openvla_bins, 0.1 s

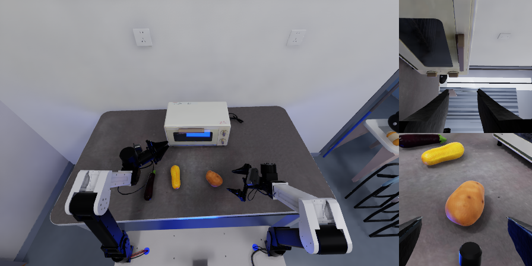R 157 232 810, -83 5 55, 36 -69 62, 94. L -165 60 821, 78 -47 42, -1 -67 -74, 31. Camera 848, 0 -66 -75

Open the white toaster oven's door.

127 128 129 128 128 128 255 129 127 129 128 128 128 82
